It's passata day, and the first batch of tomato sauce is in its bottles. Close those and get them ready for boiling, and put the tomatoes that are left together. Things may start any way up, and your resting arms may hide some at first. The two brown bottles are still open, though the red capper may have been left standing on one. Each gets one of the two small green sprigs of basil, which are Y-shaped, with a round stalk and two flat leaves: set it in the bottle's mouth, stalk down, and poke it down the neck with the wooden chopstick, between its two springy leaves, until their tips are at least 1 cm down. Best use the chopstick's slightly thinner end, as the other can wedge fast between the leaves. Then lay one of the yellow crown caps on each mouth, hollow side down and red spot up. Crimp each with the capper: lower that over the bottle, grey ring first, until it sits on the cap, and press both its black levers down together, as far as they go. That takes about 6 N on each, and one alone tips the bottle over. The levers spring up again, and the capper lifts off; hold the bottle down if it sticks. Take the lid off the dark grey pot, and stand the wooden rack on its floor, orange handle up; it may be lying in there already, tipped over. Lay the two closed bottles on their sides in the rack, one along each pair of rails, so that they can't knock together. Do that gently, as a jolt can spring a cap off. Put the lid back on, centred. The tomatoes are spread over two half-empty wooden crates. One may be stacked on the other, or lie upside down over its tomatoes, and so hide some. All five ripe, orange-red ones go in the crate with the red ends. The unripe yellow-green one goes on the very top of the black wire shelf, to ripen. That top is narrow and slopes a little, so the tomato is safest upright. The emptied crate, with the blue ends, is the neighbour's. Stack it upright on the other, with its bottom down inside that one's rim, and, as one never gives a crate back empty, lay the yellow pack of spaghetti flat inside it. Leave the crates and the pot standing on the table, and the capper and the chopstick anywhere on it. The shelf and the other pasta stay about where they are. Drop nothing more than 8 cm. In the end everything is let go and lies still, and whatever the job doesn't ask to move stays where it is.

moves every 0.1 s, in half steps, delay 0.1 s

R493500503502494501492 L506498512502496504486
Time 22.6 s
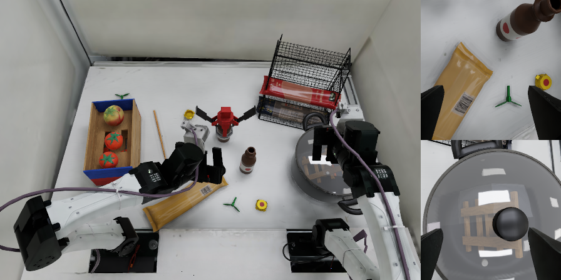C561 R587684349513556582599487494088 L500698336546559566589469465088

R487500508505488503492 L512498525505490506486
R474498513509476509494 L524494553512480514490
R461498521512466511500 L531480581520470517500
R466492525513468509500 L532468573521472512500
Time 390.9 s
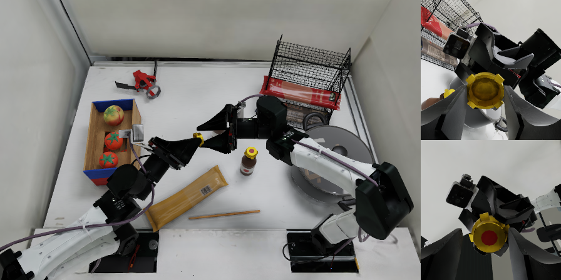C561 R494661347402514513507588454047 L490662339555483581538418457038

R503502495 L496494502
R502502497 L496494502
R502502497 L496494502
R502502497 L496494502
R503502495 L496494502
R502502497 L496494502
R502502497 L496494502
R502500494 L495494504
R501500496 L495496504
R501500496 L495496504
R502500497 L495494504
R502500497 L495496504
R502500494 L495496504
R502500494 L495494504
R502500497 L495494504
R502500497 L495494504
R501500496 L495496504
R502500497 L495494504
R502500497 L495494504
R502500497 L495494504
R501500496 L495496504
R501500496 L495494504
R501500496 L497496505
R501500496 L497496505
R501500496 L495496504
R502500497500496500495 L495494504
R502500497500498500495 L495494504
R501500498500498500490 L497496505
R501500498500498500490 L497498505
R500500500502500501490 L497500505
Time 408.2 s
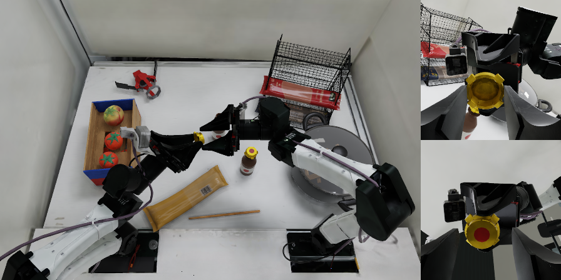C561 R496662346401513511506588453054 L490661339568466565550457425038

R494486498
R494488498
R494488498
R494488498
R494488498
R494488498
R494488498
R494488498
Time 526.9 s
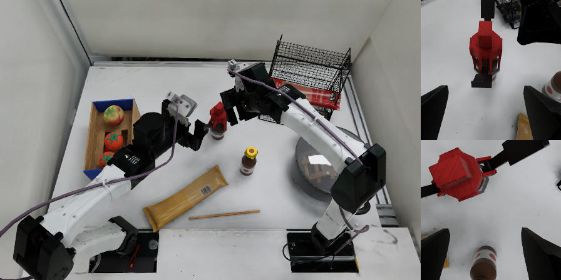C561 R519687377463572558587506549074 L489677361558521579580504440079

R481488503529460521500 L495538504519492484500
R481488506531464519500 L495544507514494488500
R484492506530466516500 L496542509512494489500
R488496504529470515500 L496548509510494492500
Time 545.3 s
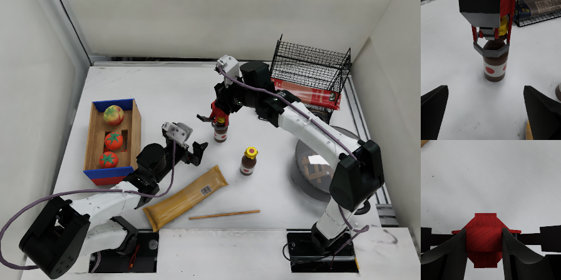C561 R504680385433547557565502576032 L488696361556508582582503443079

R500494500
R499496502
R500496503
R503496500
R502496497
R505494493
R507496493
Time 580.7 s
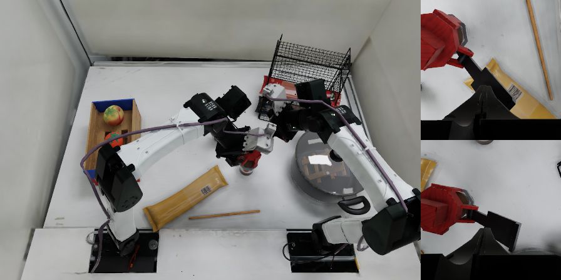C561 R543685358442570541561504579000 L519689339555583488478501402000

R520520534509498501500 L479514488505500493500
R519518535509496501500 L479516485503500495500
R519526535507496500500 L479522485
R520532534506498502500 L480524486
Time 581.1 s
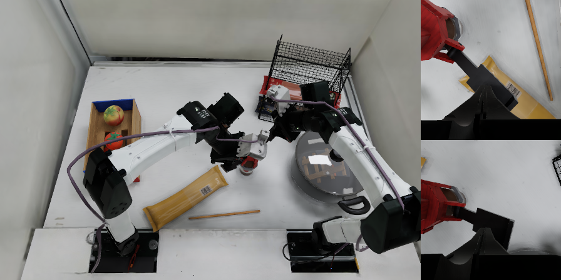C561 R547689360442570542561504579000 L515693336556582490478503403000

R520534531506498502500 L484524489
R517536529507498500500 L487524491
R512532528507498500500 L492518494
R508528523506498499500 L493512495
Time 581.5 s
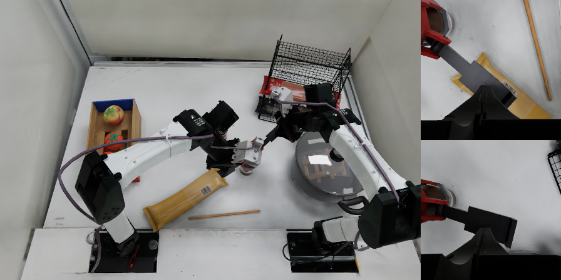C561 R550694363442569542561504579000 L512698334556582490478503403000

R507522522 L495508497
R505520518 L495508497
R504520515 L495508497
R504520515 L493510495
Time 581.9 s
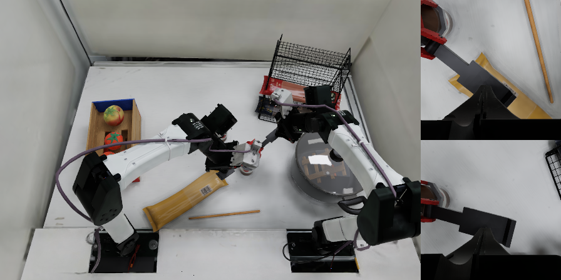C561 R551697364442569543561503579000 L512700334556582490478504403000

R505520513 L493512495
R505522513 L493512495
R505522511 L493512495
R504524508 L492512497
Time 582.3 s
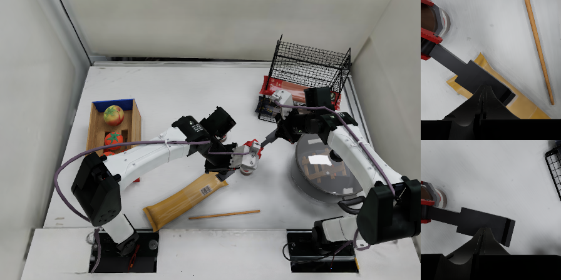C561 R551699365441568543561502579000 L512702333557582490478504403000

R505528506 L491518496
R508532503 L490522498
R508534503 L487526498
R508534503 L487528498
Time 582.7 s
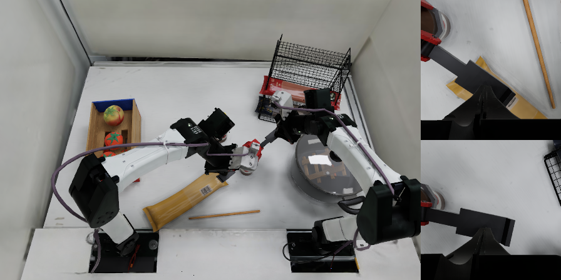C561 R551700365440567544560502580000 L512702333559580490477505403000

R507534500 L487530498
R507534500 L486530500
R506536499 L486530500
R503538495 L486532500498498506500
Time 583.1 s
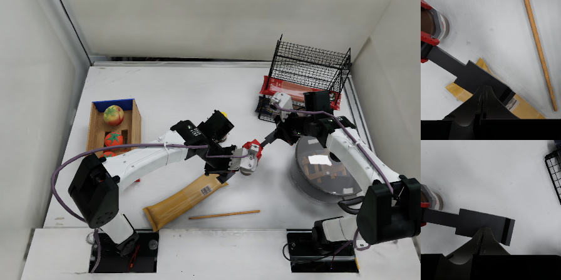C561 R551702366440566544560501580000 L512704333560580490477505403000

R505542493495500497500 L484536501500498507500
R504542491493500495500 L484538501500496507500
R504542491493502495500 L484540501499496509500
R504542488493502495500 L484538501499496509500
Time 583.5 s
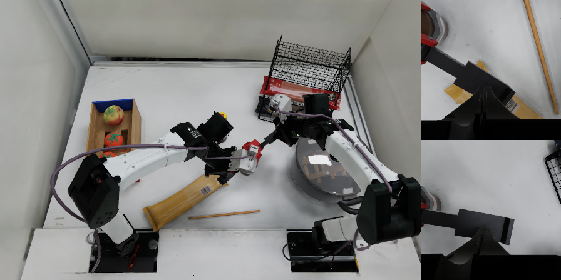C561 R551704366439565545560500580000 L512706333561579490477506403000

R504540488491502496500 L484536501499496509500
R504538488491502496500 L484536501499496509500
R506536487491502496500 L484534501499496509500
R505536486489502495500 L483532503499496509500
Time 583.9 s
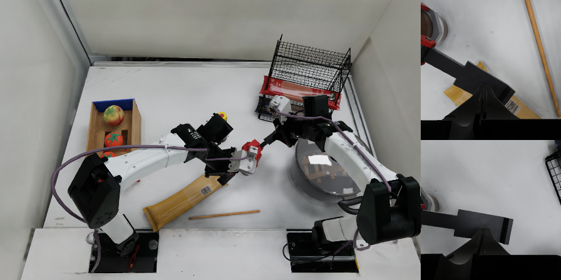C561 R551705366439565546560499580000 L513707333561578490477506403000

R506536485489502495500 L483532503499496512500
R505534482487502494500 L483530503499496512500
R506530485489502495500 L483526503499496512500
R505526489489502495500 L484526501498496510500
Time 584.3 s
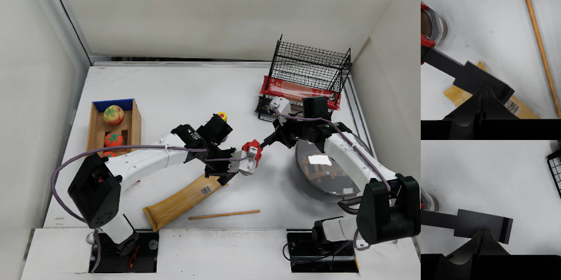C561 R551707366439565546560500580000 L512708333561579490477506403000

R505524489491502496500 L484526501499498509500
R505524489491502496500 L484526501499498509500
R504522491491502496500 L484524501499498509500
R504520491492502494500 L487524501499498509500
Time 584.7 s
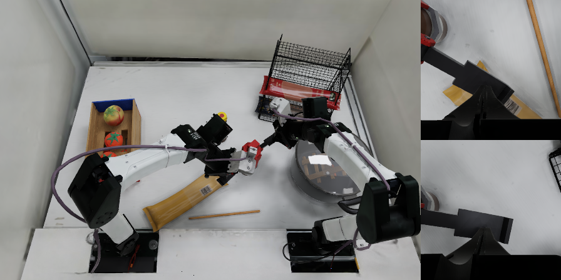C561 R551707365439565545560500580000 L512708333561579490477506403000

R504520491492502494500 L487522501499498509500
R504520491493502495500 L487522501499498509500
R506518492493502495500 L487522501499498509500
R506518492493502495500 L487522501499498509500
R505518493493502495500 L487522501499498509500
R505518493493502495500 L487522501499498509500
R505518493493502495500 L488516499500498507500
R505518493493502495500 L493510500
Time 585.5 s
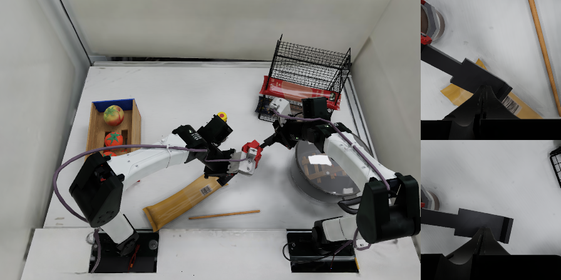C561 R551708365439566545560501580000 L511710333559580490477505403000

R505518493493502495500 L494504501
R505516493493502495500 L496502499
R505512493495502497500 L496502499
R503510495 L496502499
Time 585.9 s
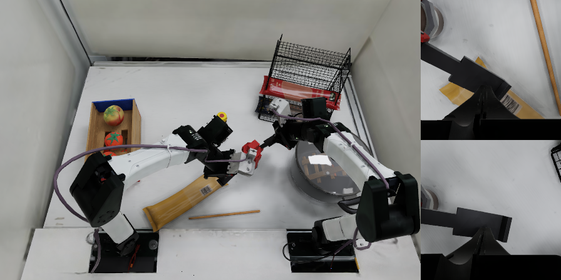C561 R551708365440567544560501580000 L511710333558581491478505403000

R503510495 L496502499
R503510495 L496502499
R503508495 L496502499
R502510494 L496502499
R502510494 L496502499
R502508494 L496502499
R502508494 L496502499
R505502496 L497496498
R507498497 L498490496
R507488500 L497482493
R506480502 L497472493
R503470502 L502462494
R503462507 L510450497
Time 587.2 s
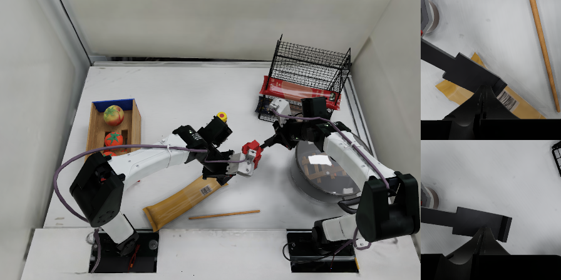C561 R552708364441568543561502580000 L509711332556582490478503403000

R498454510 L514440500502502494500
R495448511 L518436503501502491500
R492444511 L519434504501502491500
R489440509 L525432506501502491500
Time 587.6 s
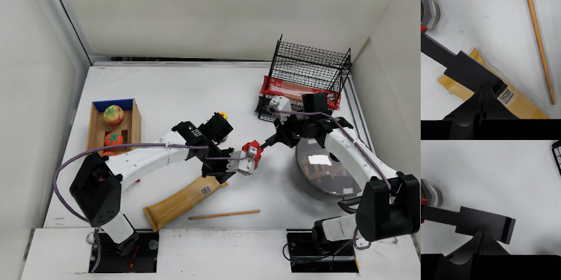C561 R552705364442570542561503579000 L509707332554583490478502402000

R485430504506500502500 L530426509501502491500
R480424501508500503500 L535424512501502491500
R471418492507500505500 L539430515500502493500
R466414486507500505500 L541434514
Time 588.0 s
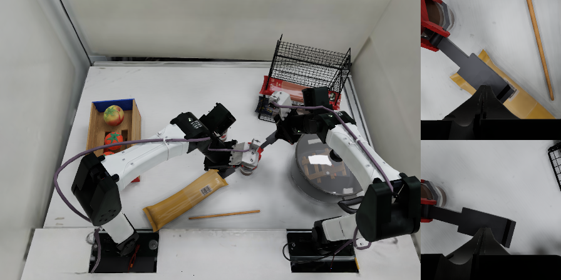C561 R551700364442571541560503580000 L511698335556582491478505403000

R461410480507502505500 L543436518
R458410476508504506500 L545434519
R461408475507504505500 L542430517
R467404477507506505500 L540426513
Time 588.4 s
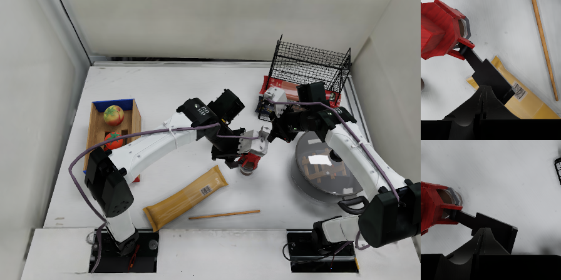C561 R545692361442571540559503581000 L517690340557582492478506403000

R474406484507506505500 L531430507
R478412487508506506500 L527436504
R485434490507506507500 L516458494
R490448493507506507500 L511474491
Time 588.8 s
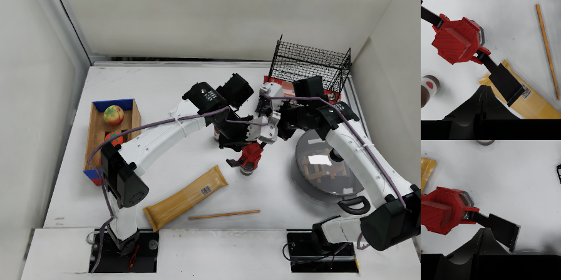C561 R542684358442571540559503581000 L521681343557582492478506403000

R494456498508504506500 L508484489
R493456503510504507500 L513484492
R492454504511502508500 L516482494500500493500
R489452505513502509500 L518480495500500493500
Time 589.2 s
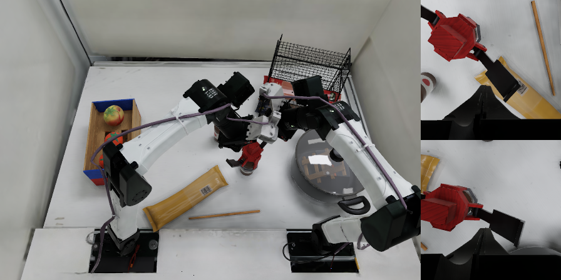C561 R542684357444573539560504580000 L520681342555583491478503402000

R488452506513500509500 L519480497500500493500
R489452505513500509500 L519480497500500493500
R489452505513500509500 L519480497501500491500
R489452505513500509500 L519480497501500491500
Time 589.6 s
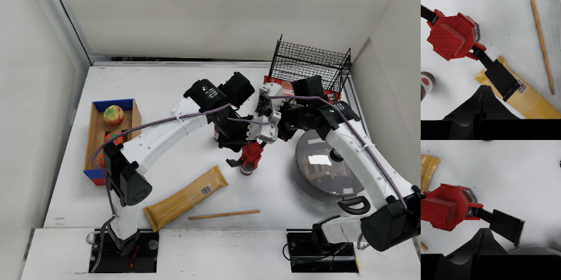C561 R542684357444573539561504579000 L520681342555583490478503402000

R488452506513500509500 L519478497501500491500
R488452506513500509500 L519478497501500491500
R489456505511500508500 L519478497501500491500
R490464503510500507500 L519478497501500491500
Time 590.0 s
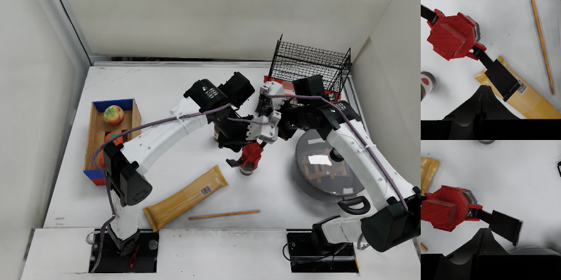C561 R542682357443572540561504579000 L520681342554583490478503402000

R490468503510500507500 L519478497501500491500
R490468503508500506500 L519480497501502491500
R490468503508500506500 L516488494500502493500
R492468504508500506500 L511496495
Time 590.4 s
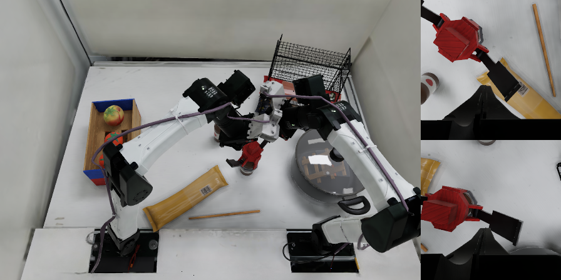C561 R542682357443571541561503579000 L521679343556582492479505402000

R492468504508500506500 L510498497
R492470504508500506500 L510498497
R492470504508500506500 L510498497
R492470504508502506500 L510498497
R492470504508500506500 L510498497
R492470504508500506500 L508498496
R492470504508500506500 L508498496
R492470504508500506500 L499500492499498494540
R492470504508500506500 L490502490500496493540
R492470504508500506500 L466508476505490489540
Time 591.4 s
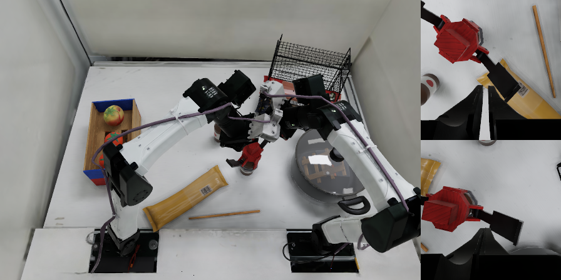C561 R541681357443571541561503579000 L521680342556582492479504402023

R492470504508500506500 L444496465511484481540
R493474503508500506500 L431484459518480474538
R494482501507500505500 L432474467525476468524
R496490502 L451480483524478473500
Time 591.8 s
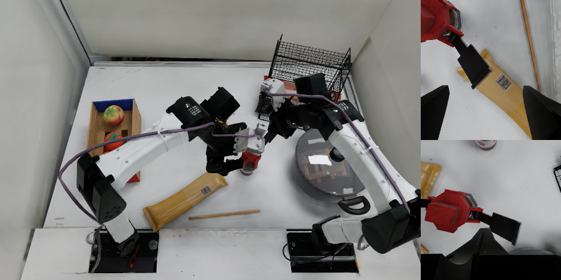C561 R541679357442570542561502579000 L511684334559581495485505401078

R497496505 L460498491521474471500
R497498505 L465510498517470468500
R496488492505504503540 L478518507515466461500
R497480481509508504540 L495506521515464454500
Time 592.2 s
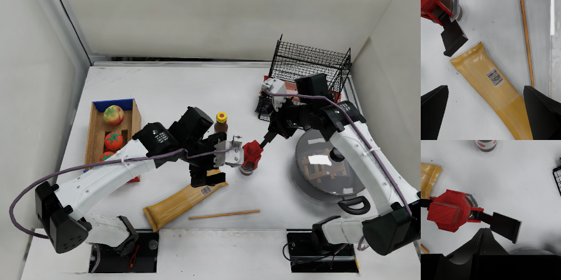C561 R541678357442569543561502579004 L502686327567574507496512401079

R498470454516518509540 L516496536516462450500
R500470437519526511536 L525498542514462449500
R501512435517530514532 L526496540514464449500
R503546451516532516519 L525492537515464447500
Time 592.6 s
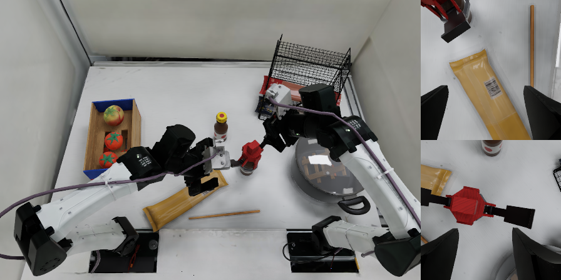C561 R540672347441562551564499577064 L501691327577560520514515402079

R505560479509528511500 L523480533514472456500
R502572494509528511500 L521476532514474456500
R497564505512524514500 L520474534514476459500
R494570501512522514500 L515484528512476462500
